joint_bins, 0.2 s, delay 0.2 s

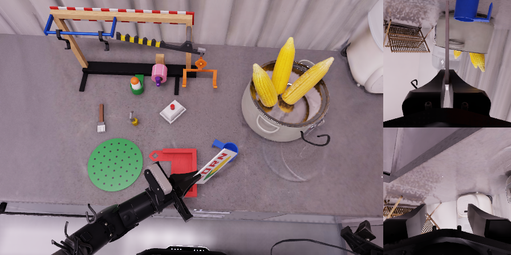R joints -59 31 -35 21 48 -24, 147 -435 173, 61 -54 -57, 67 74 1, 64. L joints -40 85 -37 31 -34 -33, 277 -19 150, 54 -82 -19, 81 57 -15, 4. Camera 139 0 772, 40 -1 -91, 3 -100 2

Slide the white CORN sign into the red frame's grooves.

129 128 128 127 128 129 190 127 128 129 124 129 132 0
